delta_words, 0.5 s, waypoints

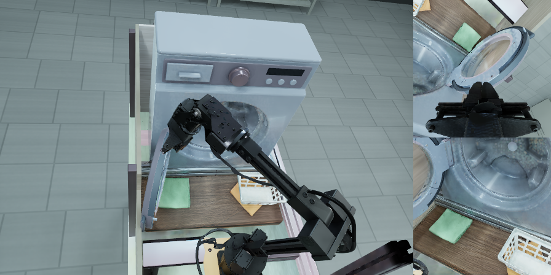R 38 540 387, -18 96 20, -70 1 -72, 0. Camera 915, 14 79 60, 98 -18 0

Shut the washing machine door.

R left 62 down 21 away 1 ccw 7
